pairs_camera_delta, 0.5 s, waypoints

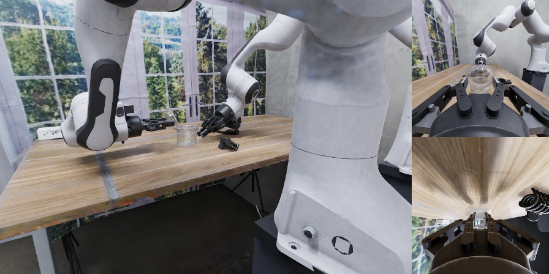R -13 -18 912, -71 62 -32, 54 21 -81, 22. L -146 -58 810, 83 -16 53, 55 20 -81, 62. Camera 250, 0 -97 -25

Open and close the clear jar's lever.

R: position x=-2 y=+1 z=-2 rotation rx=+0.2 ry=+0.0 rz=-0.1 grip=-10 | L: position x=-4 y=-3 z=-1 rotation rx=+1.4 ry=+0.7 rz=-0.8 grip=-12
